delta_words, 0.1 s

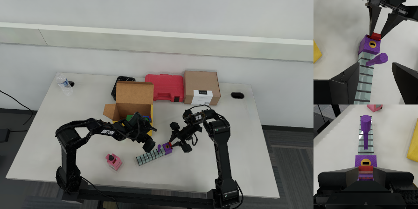R 108 1051 418, -65 70 -29, -40 0 92, 26. L -10 960 402, 64 77 9, 51 -33 -80, 41. Camera 1136, 2 84 55, 100 -2 0

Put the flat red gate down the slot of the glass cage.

R down 2 away 1 tipaway 0 close 26 L right 0 tipaway 0 open 1
